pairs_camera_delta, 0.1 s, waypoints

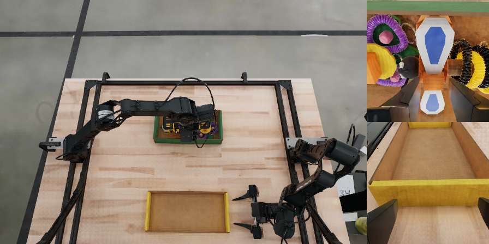R 201 344 949, -91 16 38, 1 -91 41, 80. L 19 10 1068, 7 17 98, -100 2 7, 27. Camera 1047, -1 -41 -91

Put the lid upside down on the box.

R: position x=+1 y=+0 z=-1 rotation rx=+0.0 ry=+0.0 rz=-0.1 grip=+1 | L: position x=-1 y=-1 z=-5 rotation rx=-0.1 ry=-0.1 rz=-0.2 grip=-1
